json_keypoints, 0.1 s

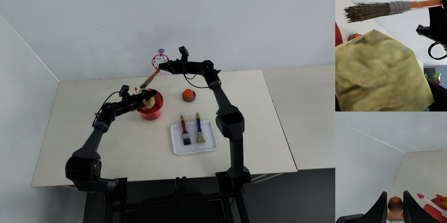R 522 21 342, 34 91 -24, 36 -36 -86, 17. L 382 90 280, 53 -74 -41, -1 -49 87, 85. Camera -118 12 1071, 47 -1 -88, -5 -100 -2
{"right": {"points": [481.2, -88.5, 371.4, 515.2, 27.3, 357.8, 528.3, 14.0, 326.4]}, "left": {"points": [318.5, 179.0, 328.9, 381.4, 64.0, 325.6, 382.5, 115.5, 233.8]}}

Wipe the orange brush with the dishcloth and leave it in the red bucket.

{"right": {"points": [480.1, -86.4, 371.1, 516.5, 27.1, 352.3, 525.2, 18.2, 331.4]}, "left": {"points": [334.4, 186.3, 385.8, 394.4, 73.5, 375.6, 397.1, 118.1, 297.2]}}
